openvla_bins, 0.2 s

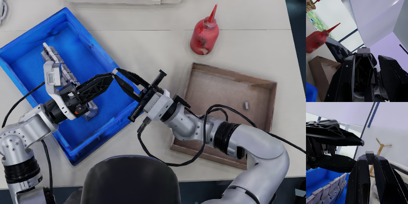R -66 -54 733, -77 -58 -26, 62 -78 -8, 8. L -86 -46 729, 84 -54 1, 16 23 -96, 29. Camera 861, 6 -34 -94

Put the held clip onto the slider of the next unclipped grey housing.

128 128 128 128 128 128 0 129 127 128 128 128 128 94
